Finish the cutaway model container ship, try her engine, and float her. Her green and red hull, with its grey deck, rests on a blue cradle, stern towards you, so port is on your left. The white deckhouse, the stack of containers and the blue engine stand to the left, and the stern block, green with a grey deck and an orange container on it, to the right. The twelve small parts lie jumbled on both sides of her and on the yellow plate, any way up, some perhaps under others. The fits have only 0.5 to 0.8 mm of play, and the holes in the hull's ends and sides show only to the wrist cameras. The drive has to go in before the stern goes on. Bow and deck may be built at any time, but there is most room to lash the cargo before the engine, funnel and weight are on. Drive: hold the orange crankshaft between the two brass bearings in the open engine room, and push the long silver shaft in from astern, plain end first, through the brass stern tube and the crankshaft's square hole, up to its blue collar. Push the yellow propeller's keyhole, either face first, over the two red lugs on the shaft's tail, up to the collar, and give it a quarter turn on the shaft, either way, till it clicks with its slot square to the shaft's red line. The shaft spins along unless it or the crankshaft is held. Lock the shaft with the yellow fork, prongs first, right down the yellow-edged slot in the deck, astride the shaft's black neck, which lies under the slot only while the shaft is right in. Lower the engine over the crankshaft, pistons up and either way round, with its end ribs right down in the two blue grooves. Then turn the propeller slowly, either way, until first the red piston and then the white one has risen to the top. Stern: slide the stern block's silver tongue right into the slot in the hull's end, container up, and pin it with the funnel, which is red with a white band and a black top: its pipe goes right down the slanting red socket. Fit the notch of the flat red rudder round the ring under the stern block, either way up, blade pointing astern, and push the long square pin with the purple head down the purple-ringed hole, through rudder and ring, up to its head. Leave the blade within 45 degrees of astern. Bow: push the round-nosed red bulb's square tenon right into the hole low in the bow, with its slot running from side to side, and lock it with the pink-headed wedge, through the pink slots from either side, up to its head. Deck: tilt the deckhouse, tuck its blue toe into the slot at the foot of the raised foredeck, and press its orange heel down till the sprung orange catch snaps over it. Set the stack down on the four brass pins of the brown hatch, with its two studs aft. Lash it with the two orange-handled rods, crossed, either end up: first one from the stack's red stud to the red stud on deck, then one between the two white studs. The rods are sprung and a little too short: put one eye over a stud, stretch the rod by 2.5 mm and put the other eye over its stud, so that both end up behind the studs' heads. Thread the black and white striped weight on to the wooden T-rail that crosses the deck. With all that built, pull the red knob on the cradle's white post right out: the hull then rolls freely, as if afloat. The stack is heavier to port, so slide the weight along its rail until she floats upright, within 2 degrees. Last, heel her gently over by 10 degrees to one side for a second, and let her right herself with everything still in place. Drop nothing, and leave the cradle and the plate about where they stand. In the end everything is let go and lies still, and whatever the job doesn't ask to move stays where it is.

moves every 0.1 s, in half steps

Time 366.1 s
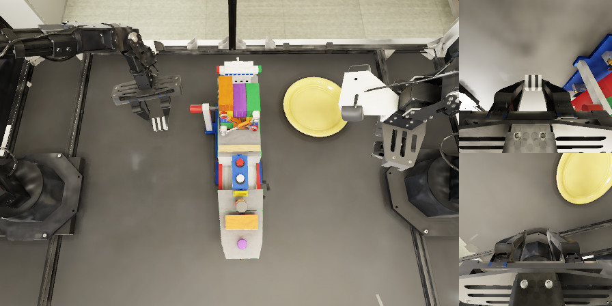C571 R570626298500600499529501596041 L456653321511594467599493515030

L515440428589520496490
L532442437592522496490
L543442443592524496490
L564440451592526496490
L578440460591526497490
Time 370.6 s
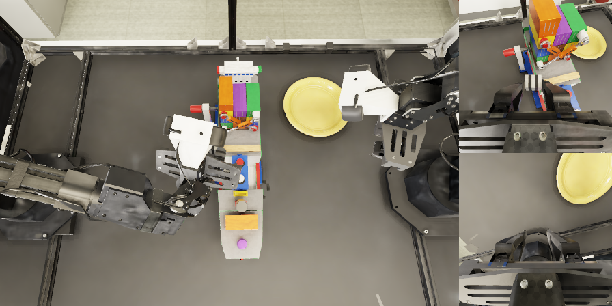C571 R570626298500600499529501596041 L490633302520565573597497476030

L500498489
L500500489499494501490
L500500489499492501490
L500500486499486499490
L502500487500482500490
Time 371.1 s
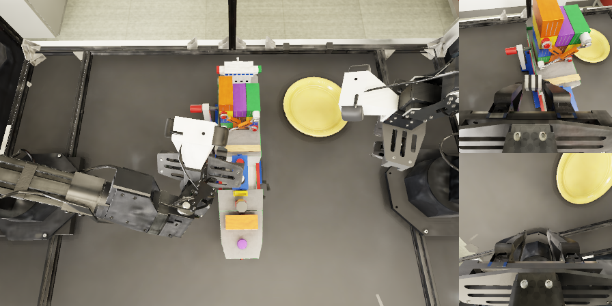C571 R570626298500600499529501596041 L490633302515566574599497483030

L503500489499478501490
L503498492499478501490
L503500494497480500490
L504498496499482499490
L503500497499490499490
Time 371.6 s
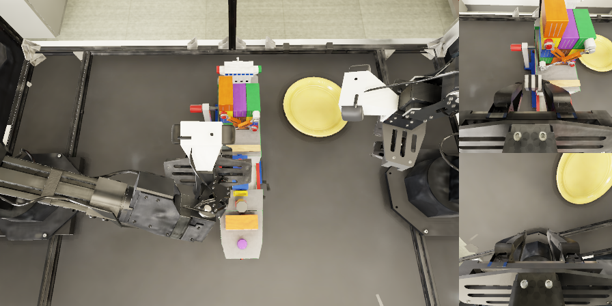C571 R570626298500600499529501596041 L490633301503566575600497498030

hold
L502498496
L499498496
L499498496
hold
L500500500
L503496503
L506498503
L508498500
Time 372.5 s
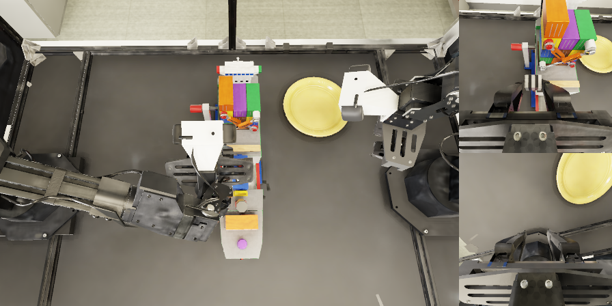C571 R570626298500600499529501596041 L491633301502566575600497500030

L514498500
L520498501
L517496501
L518498502
L520498501
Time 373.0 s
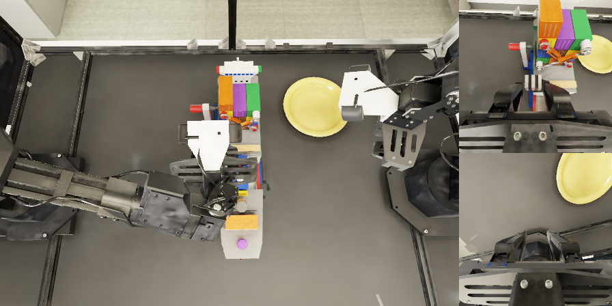C571 R570626298500600499529501596041 L493633301501566575600498501030

L521498499
L523498501
L524498499
L521498499
L521498499
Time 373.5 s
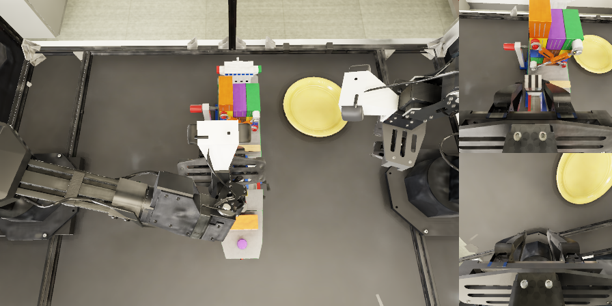C571 R570626298500600499529501596041 L496633301501566575600498501030

L523498501
L521498499
L521498499
L523498501
L520498501
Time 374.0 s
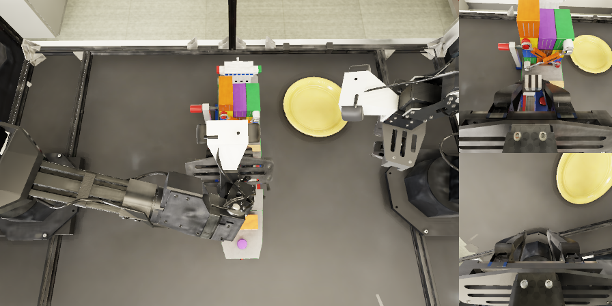C571 R570626298500600499529501596041 L499633301501566575600498501030

L500500500500500500490
L500500500
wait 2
L500496497501502499490
L499494496501504499490
L503496497
L508498500
L508498500
L513498502
L518498502
L523498501
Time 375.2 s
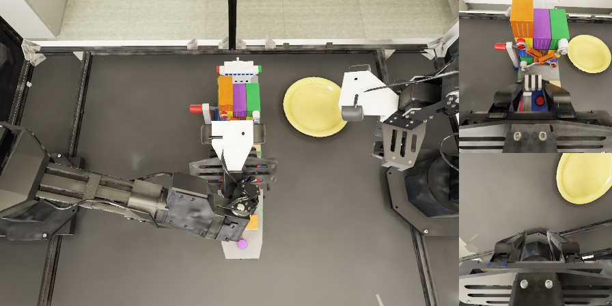C571 R570626298500600499529501596041 L501633301501566575600497500030

L523498501
L521498502
L520498501
L520498501
L520500501
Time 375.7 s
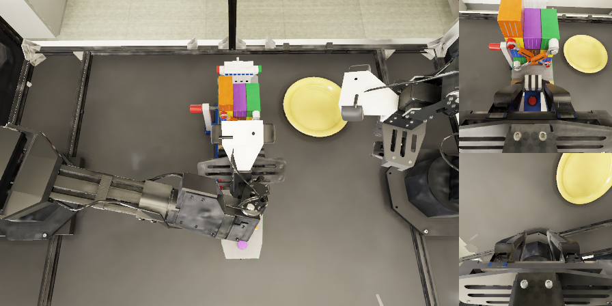C571 R570626298500600499529501596041 L505633302502566575600497500030

L523498501
L523498501
L520498501
L514498500
L510498499
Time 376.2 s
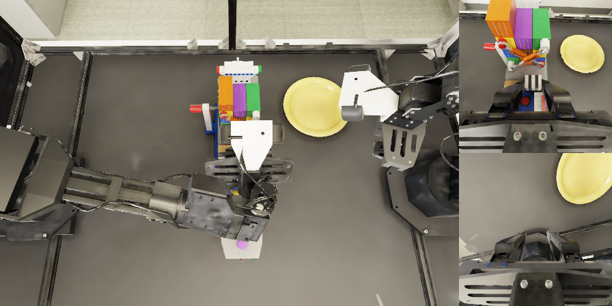C571 R570626298500600499529501596041 L508633302502566575600497500030

L506500500
L506500500
L506498500
L506500500
L503498500
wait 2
L500498503500500500514
L497494506500500500511
L497496506500500500509
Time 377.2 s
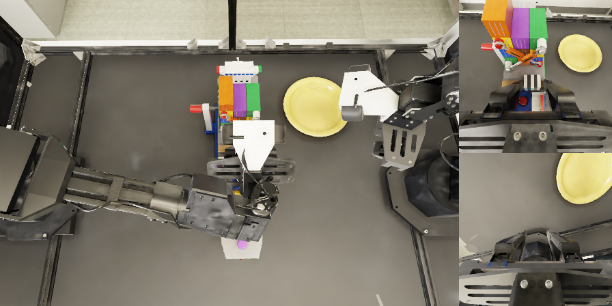C571 R570626298500600499529501596041 L509633302503566575600497499040

L493496504
L493486493500500500500
L492474480
L493464466
L494454456499500499500
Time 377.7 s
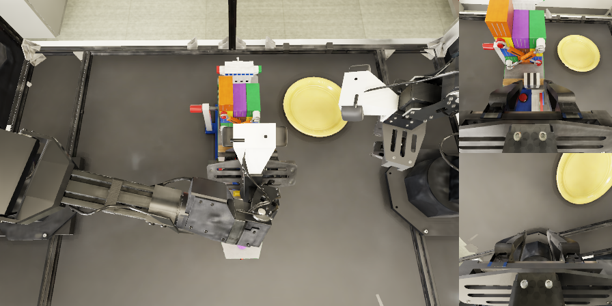C571 R570626298500600499529501596041 L509630299503566575600496499040

L483450447497514503500
L471448440494524505500
L445450453488554514500
L428458466484580521500
L415474506481594521493
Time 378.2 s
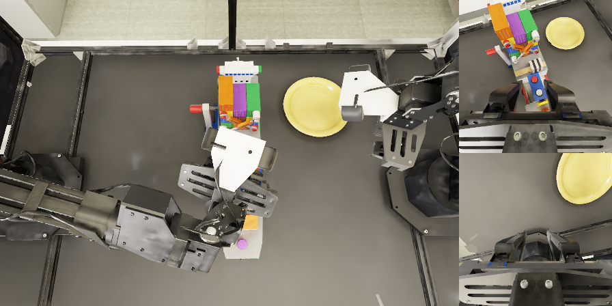C571 R570626298500600499529501596041 L501621289525572565591505459039

L409492541478596520493
L407512576478596520495
L406522599478594520500
L414536607480584519500
L424544609478570515500
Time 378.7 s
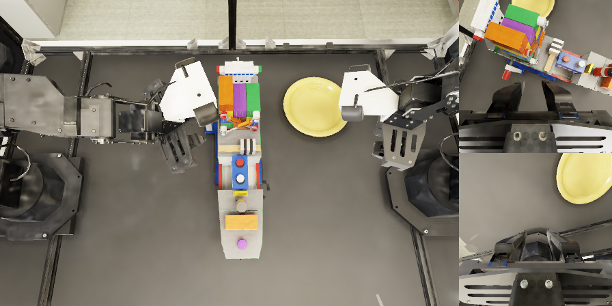C571 R570626298500600499529501596041 L483622307545586524532509406033

L444548601478554512500
L460546592480540511500
L477552566481528509500
L491550549484520507500
L503544527487510504500
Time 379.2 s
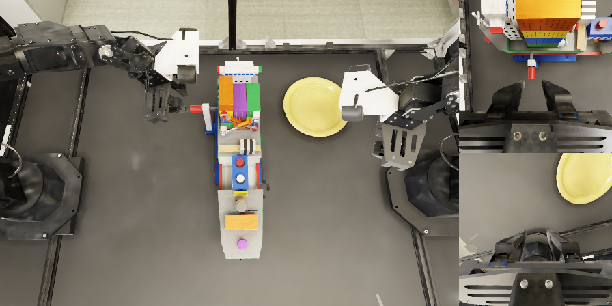C571 R570626298500600499529501596041 L476632324542591503501503400033

L508538512490502501500
L508524500493500501500
L504514499
L501508499
L500506497
